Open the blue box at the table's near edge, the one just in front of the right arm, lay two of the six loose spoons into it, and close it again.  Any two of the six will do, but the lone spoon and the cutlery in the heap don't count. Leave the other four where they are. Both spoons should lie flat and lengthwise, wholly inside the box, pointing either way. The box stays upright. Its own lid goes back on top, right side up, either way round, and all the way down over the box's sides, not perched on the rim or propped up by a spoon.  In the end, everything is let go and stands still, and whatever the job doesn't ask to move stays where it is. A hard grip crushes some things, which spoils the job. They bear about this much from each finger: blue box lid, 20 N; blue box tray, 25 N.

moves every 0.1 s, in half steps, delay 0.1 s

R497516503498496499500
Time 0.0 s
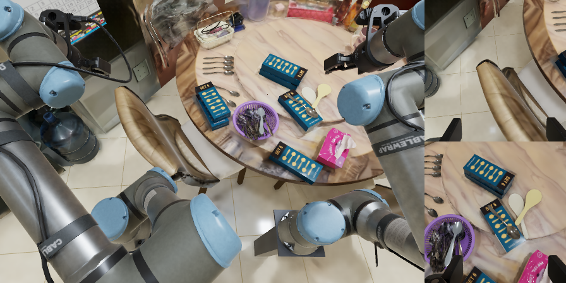C561 R590633381501588548600500498087 L411635381502588547600499497088

R485560506492486494500
R474622509482470488500
R461680502474454482500
R459722486467442480500
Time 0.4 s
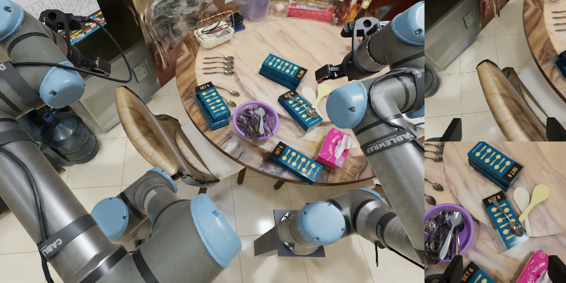C561 R587647382500591542599495510087 L411635381502588547600499497088

R460748461466434480500
R469756434464430481500
R481746408463430485500
R491718392466434489500
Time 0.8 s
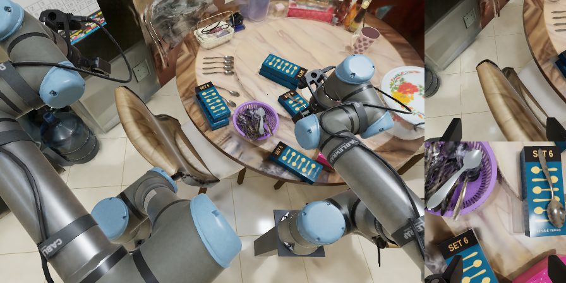C561 R581691374499598520586490551087 L411635381502588547600499497088

R501680390469442494500
R507634405476454496500
R507582436485472498500
R504536470493488498500
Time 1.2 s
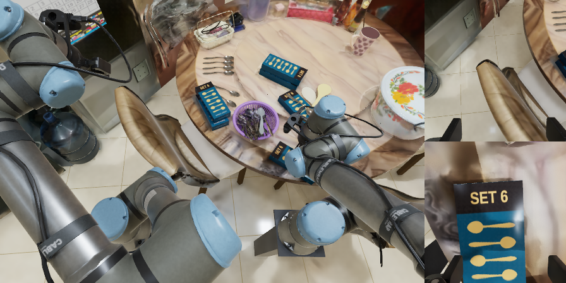C561 R581722355499600502563499578087 L411635381502588547600499497088

R500510492
hold
hold
hold
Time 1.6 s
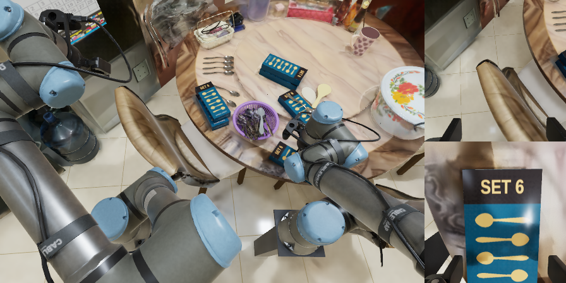C561 R581725353500600500560500580087 L411635381502588547600499497088

hold
R500504500
R500504500
R500506500
R499506498
R499508498
R499506498
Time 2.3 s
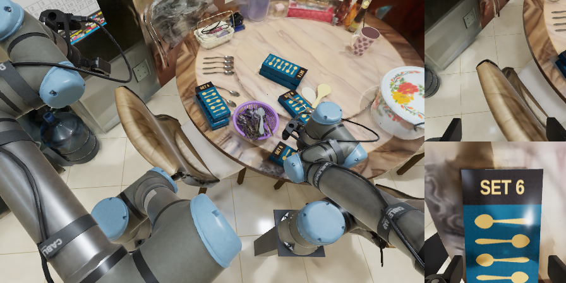C561 R581726353500600500560500580087 L411635381502588547600499497088

R499506498
R499506498
R499506498
R499506498
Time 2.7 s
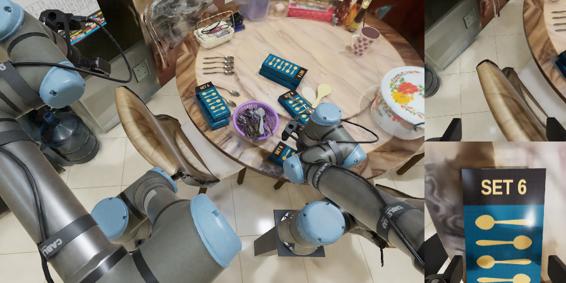C561 R581727353500600500560500580087 L411635381502588547600499497088

R499506498
R499506498
R499506498
R499506498
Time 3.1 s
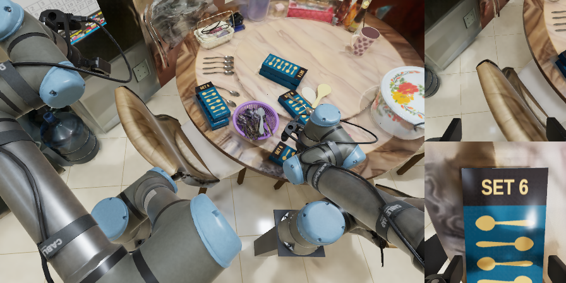C561 R581728353500600500560500580087 L411635381502588547600499497088

R500506500
R500506500
R502508499
R501508498
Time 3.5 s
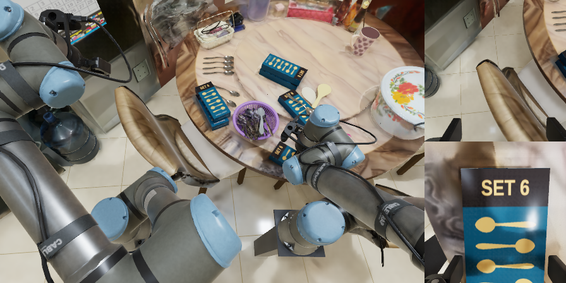C561 R581729353500600500560500580087 L411635381502588547600499497088

R502506499
R500506500
R500506500
R500506500
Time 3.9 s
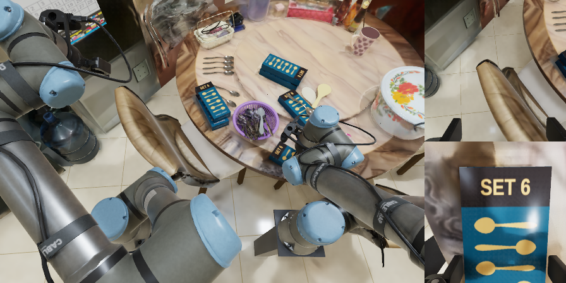C561 R581730353500600500560500580087 L411635381502588547600499497088

R499504498
hold
hold
hold
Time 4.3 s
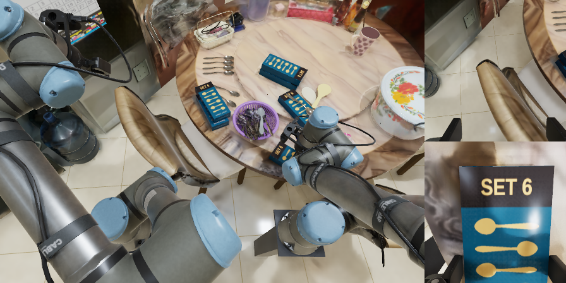C561 R581731352500600500560500580087 L411635381502588547600499497088

hold
R502500499500498500495
R502500499500500500495
R500500500500500500495
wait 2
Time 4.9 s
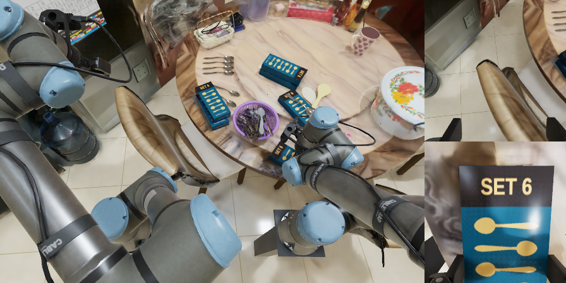C561 R581731352500600500560500580083 L411635381502588547600499497088

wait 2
R500488500
R500474500
R501446502
R499430502
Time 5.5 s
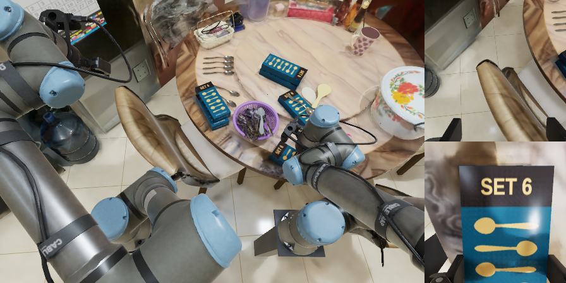C561 R581728352500600499560500580083 L411635381502588547600499497088

R514402505
R529388507
R561392510
R582408513
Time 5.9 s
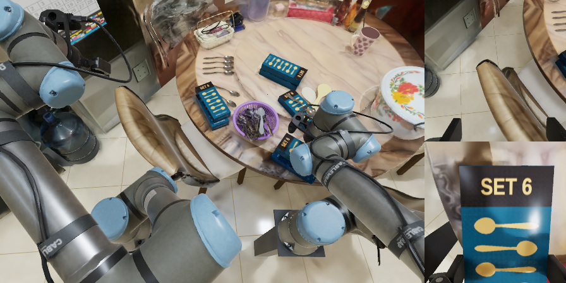C561 R585711353500600500560500580083 L411635381502588547600499497088

R601420514
R604422515
R605424513
R605424513
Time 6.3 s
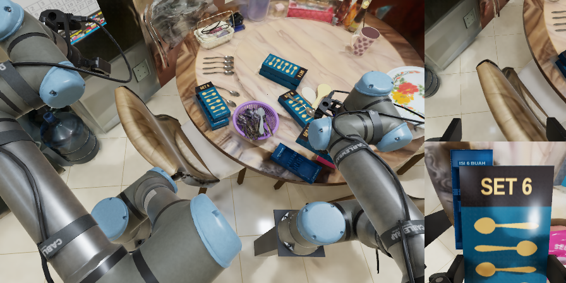C561 R602696355500600500560500580083 L411635381502588547600499497088

R605424513
R606424514
R606424514
R605424513
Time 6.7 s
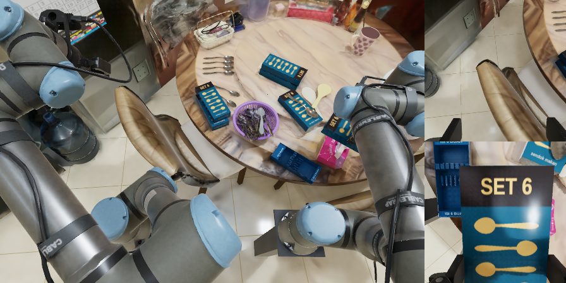C561 R621682357500600500560500580083 L411635381502588547600499497088

R605426513
R605424513
R606424514
R607424512
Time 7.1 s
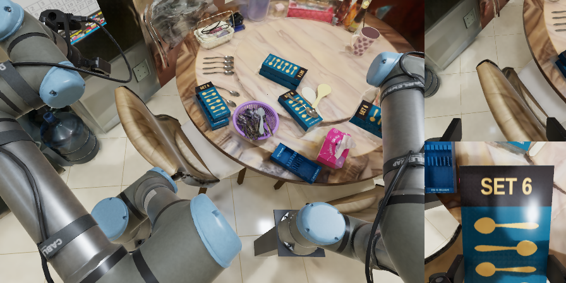C561 R640669360500600500560500580083 L411635381502588547600499497088

R569454508
R530480502
hold
hold
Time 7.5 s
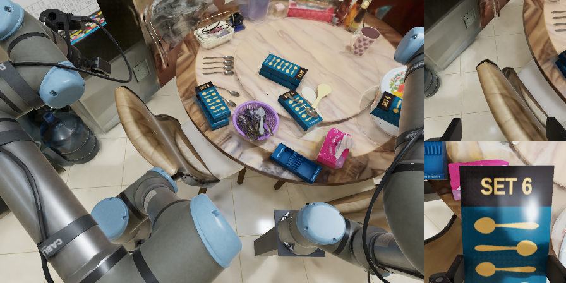C561 R651661361500600500560500580083 L411635381502588547600499497088

hold
L501500504500502500500
L500500516497510503500
L504502538495524505500
L506504560492538510500
L515512583489548511500
L524520603488558516500
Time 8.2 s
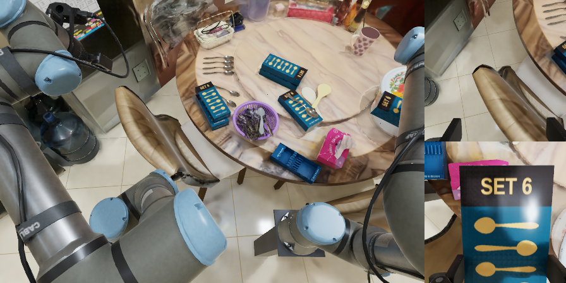C561 R651661361500600500560500580083 L412635389506590543598503481088

L540536624486566516500
L559552639486574518500
L583570651484580519500
L610592657487584520500
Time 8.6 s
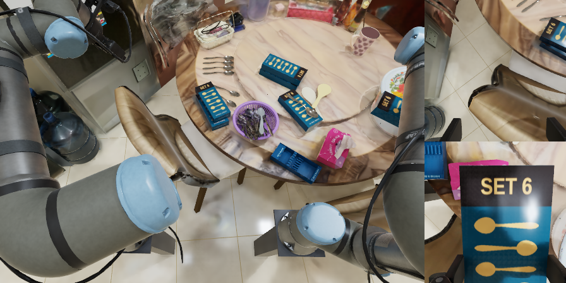C561 R651661361500600500560500580083 L420642411512594531580509441088

L638612655487588520500
L663634646487590520500
L685650628487590520500
L697664605489586520500
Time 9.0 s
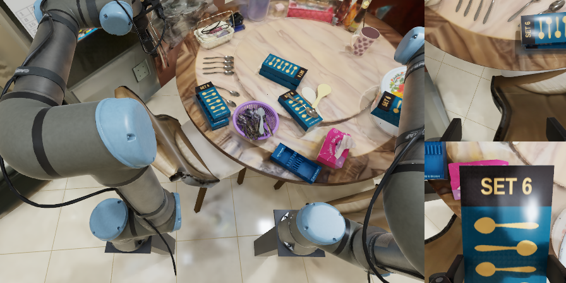C561 R651661361500600500560500580083 L446663439512598516535510407088

L705668580491582519500
L702668556492576517500
L691662532492570515500
L670650513493560512500
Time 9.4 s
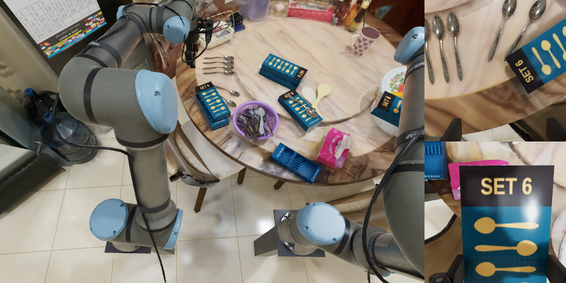C561 R651661361500600500560500580083 L483694453506600505484506401088

L639628501494550510500
L604596494496538507500
L565560495497524505500
L528528496499510502500
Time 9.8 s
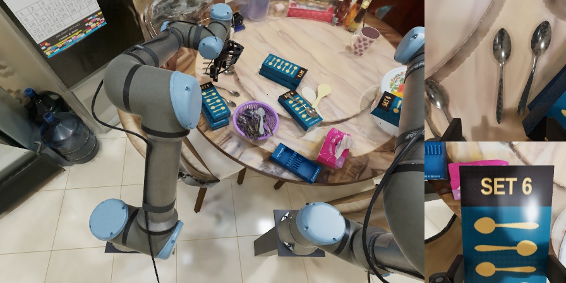C561 R651661361500600500560500580083 L507715453501600500455500411088

L506508500
hold
hold
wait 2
L503514497500500500465
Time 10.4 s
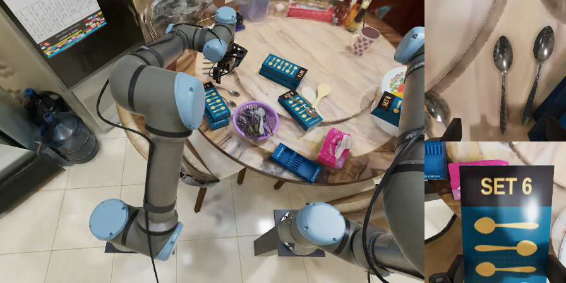C561 R651661361500600500560500580083 L509717453500600500453500412088

L507524494500500500465
L510532491500500500465
L512532490500500500480
L508524492500500500495
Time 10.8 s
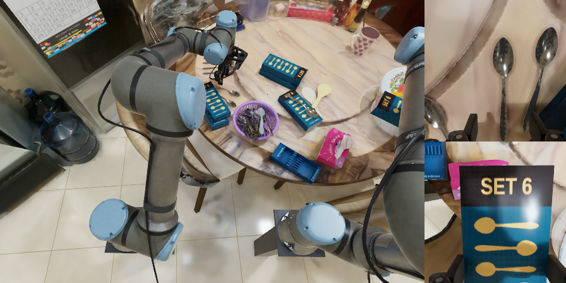C561 R651661361500600500560500580083 L510721452500600500453500412055

L508524492500500500468
L508528492500500500468
L511534493500500500469
L509534493500500500484
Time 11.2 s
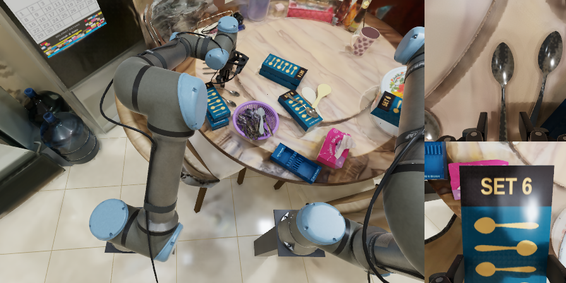C561 R651661361500600500560500580083 L512725451500600500453500412030

L505524495
L503524495
L503528495
L503536497
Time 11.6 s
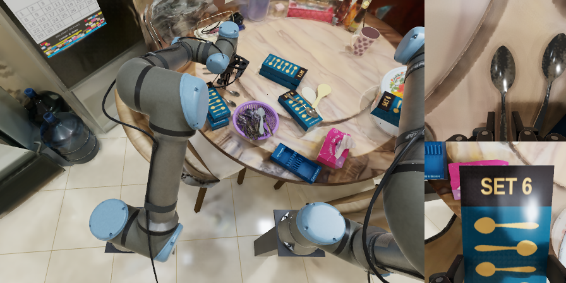C561 R651661361500600500560500580083 L512730450500600500453500412020

L503528497
L501520498
L501514498
L501510498498500501480
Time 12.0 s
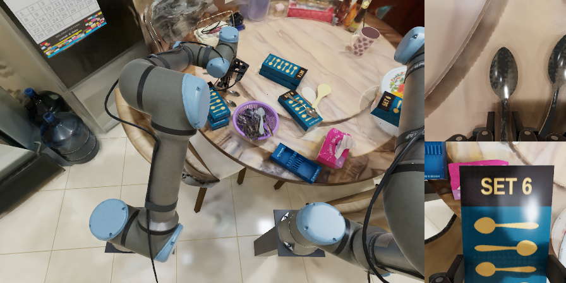C561 R651661361500600500560500580083 L513734450500600500453500412020

L501506498498500501480
L501500498500500500481
L502500499500500500493
L499500498500500500494
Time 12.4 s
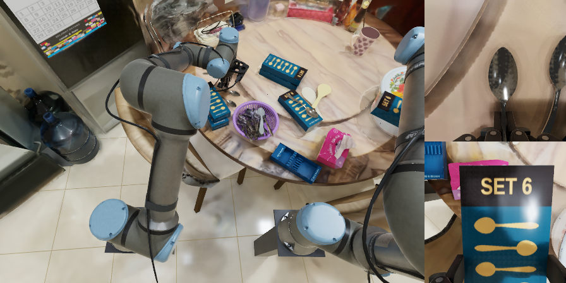C561 R651661361500600500560500580083 L513735450500600500453500412007

L499500498500500500494
L499472498
L502444499
L500402500
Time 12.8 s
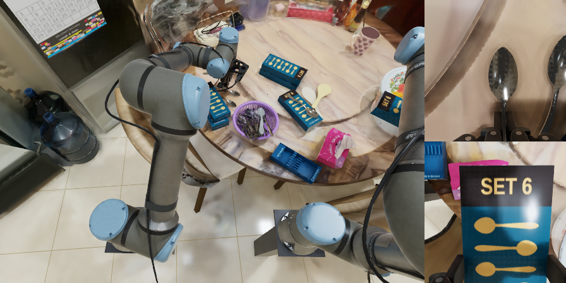C561 R651661361500600500560500580083 L513733450500600500453500412007

L502380501
L511370487
L522376473
L541392445
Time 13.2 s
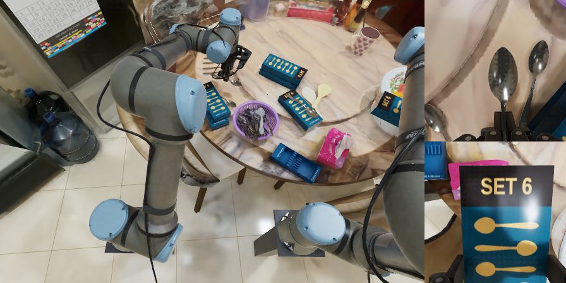C561 R651661361500600500560500580083 L514713448500600499453500412007

L551406430
L560418417
L558420416
L560420415
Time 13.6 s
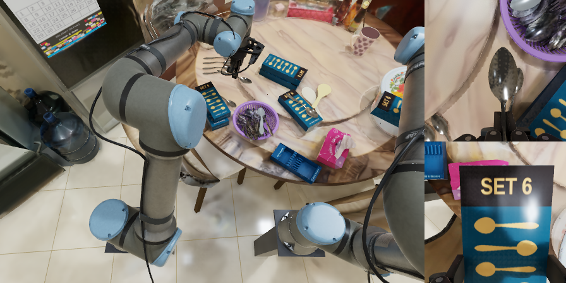C561 R651661361500600500560500580083 L523697436500600500453500412007

L558420416
L537448446
L514474477
L500494500
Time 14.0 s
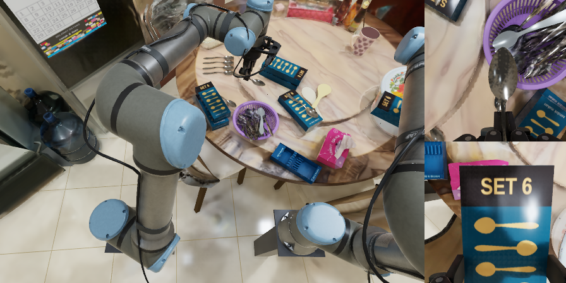C561 R651661361500600500560500580083 L531686423500600500453500412007

L500496500
L500496500
L500496500
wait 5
L531514477
L607554414500504500494
L694608322500510500494
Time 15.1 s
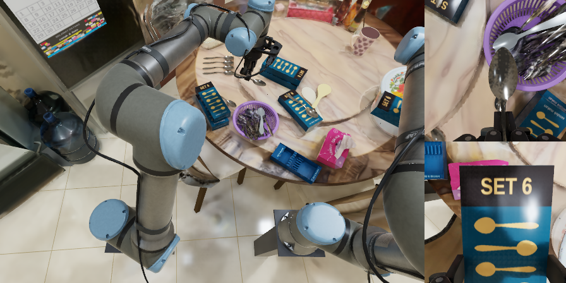C561 R651661361500600500560500580083 L535686421500600500453501412007

L650594353499508502494
L656606307499510502494
L655618266499510502494
L633604291498510501494
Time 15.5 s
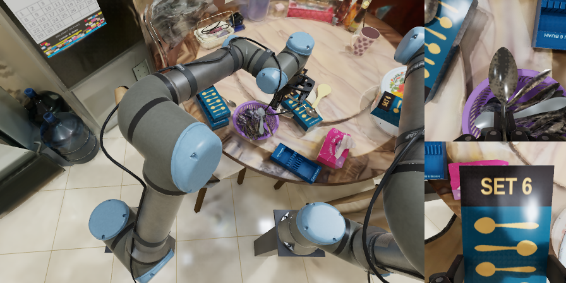C561 R651661361500600500560500580083 L565704389500600500448500415007

L588584322500506500494
L552560374500504500494
L544552390
L508518475
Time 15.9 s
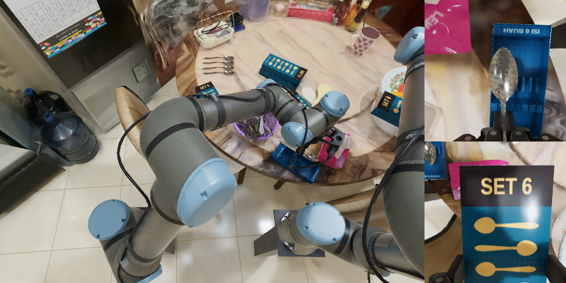C561 R651661361500600500560500580083 L583718356500600501444501417007

L498508501
L498506501
L498506501
L499506498
L499504498
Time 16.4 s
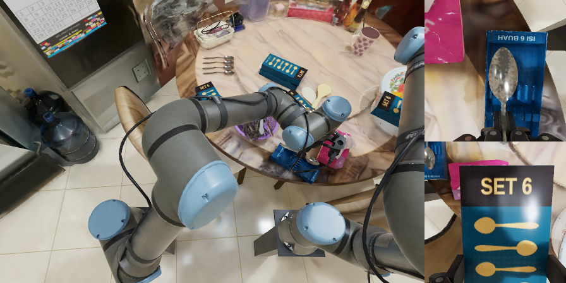C561 R651661361500600500560500580083 L583719355500600500444500417007

hold
hold
hold
L501512498
L505524496
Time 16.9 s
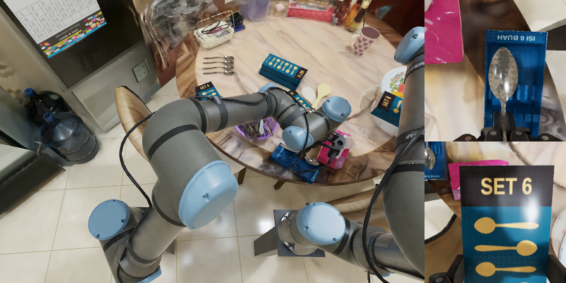C561 R651661361500600500560500580083 L583720355500600500444500417007

L507532494
L507532494
L505524495
L503526497
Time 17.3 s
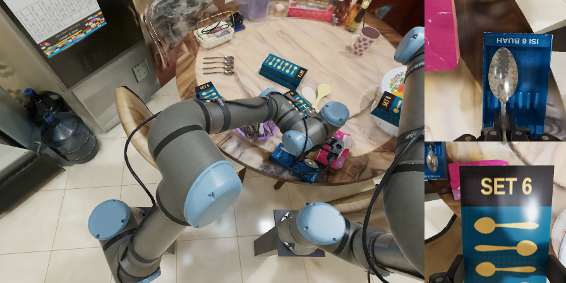C561 R651661361500600500560500580083 L584725354500600500444500417007

L502528499
L500534500
L500532500
L500528500
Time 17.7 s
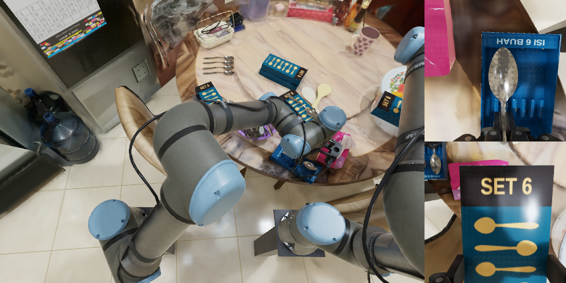C561 R651661361500600500560500580083 L584730354500600500444500417007

L500522500
L500516500
L500508500500500500514
L500502500500500500507
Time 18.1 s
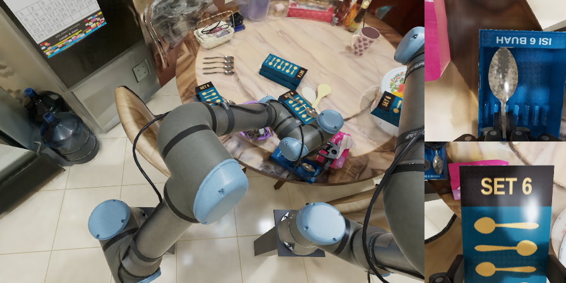C561 R651661361500600500560500580083 L584734354500600500444500417007

L500500500500500500507
hold
L500484500
L500470500
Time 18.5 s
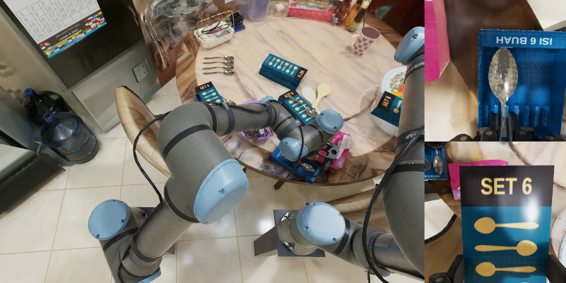C561 R651661361500600500560500580083 L584734354500600500444500417014

L499430504
L500402508
L486390531
L471400552
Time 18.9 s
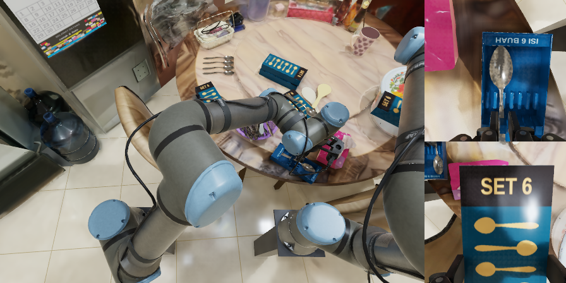C561 R651661361500600500560500580083 L584723354499600500444499417014

L458410572499500498507
L456414574499500498507
L455416577499500498511
L453416577
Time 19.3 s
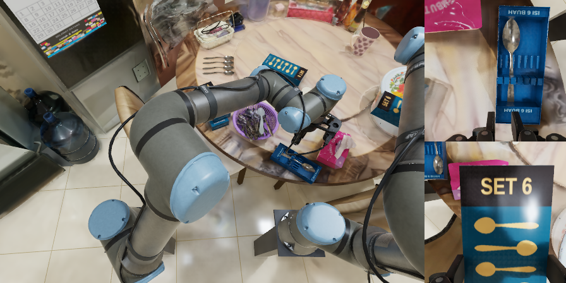C561 R651661361500600500560500580083 L576707366499600499444499417021

L453418577502500499508
L453418577
L470446550
L487472522
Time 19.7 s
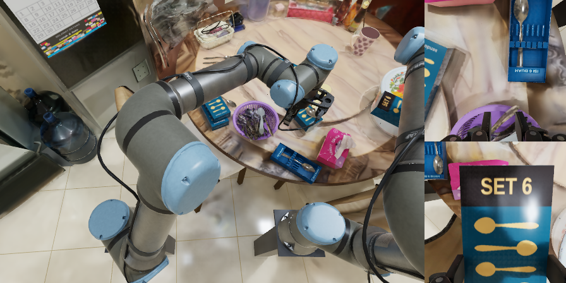C561 R651661361500600500560500580083 L568694380499600500444499417029

L500494500
L500494500
L501494502
hold
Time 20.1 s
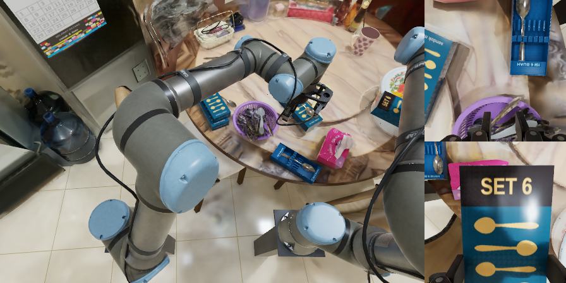C561 R651661361500600500560500580083 L567692381500600500444500417029

hold
hold
L491506529500494500500
L468520610500482500500
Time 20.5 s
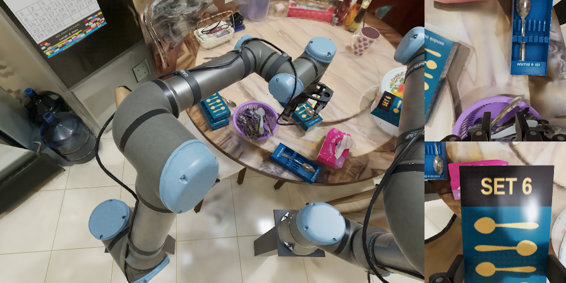C561 R651661361500600500560500580083 L567692382500600500444500417029

L427542717500466500500
L371568807500452500500
L399552714498464501500
L361562725498460501500
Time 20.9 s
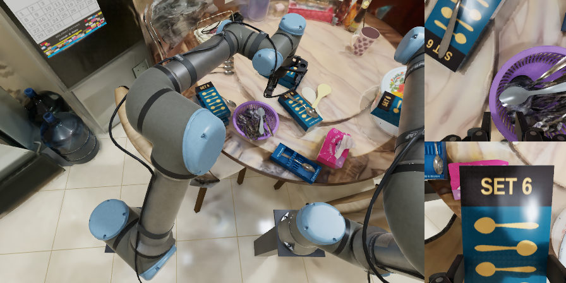C561 R651661361500600500560500580083 L552699420500600500463500407029

L316574742498456501500
L331566715500462500500
L331564671500466500500
L337560645500470500500
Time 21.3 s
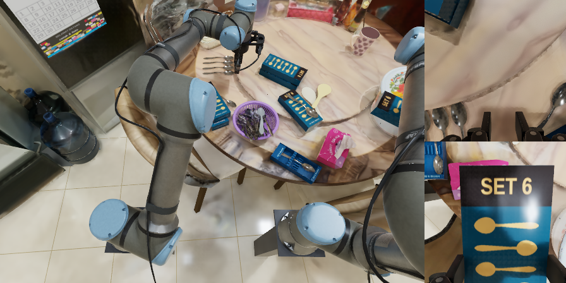C561 R651661361500600500560500580083 L524709458500600500485500401029

L329558647500468500500
L421530561498486501500
L480512512
L499506498
